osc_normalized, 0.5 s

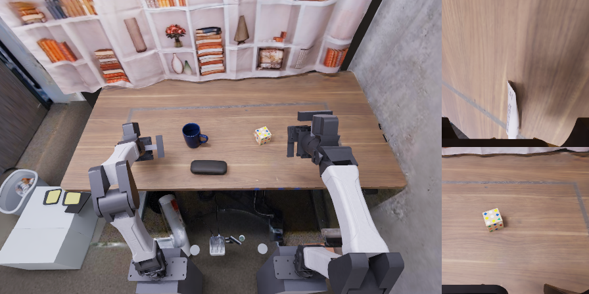R 338 -251 235, 75 1 -66, 2 -100 0, 74. L 457 417 68, 52 21 -83, -83 -10 -54, 46. Camera -105 7 913, 56 2 -83, -1 -100 -3

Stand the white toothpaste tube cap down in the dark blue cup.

[0.000, 0.000, 0.000, 0.000, 0.000, 0.000, -0.99, 0.098, -0.024, -0.189, -0.007, 0.019, 0.016, -0.24]
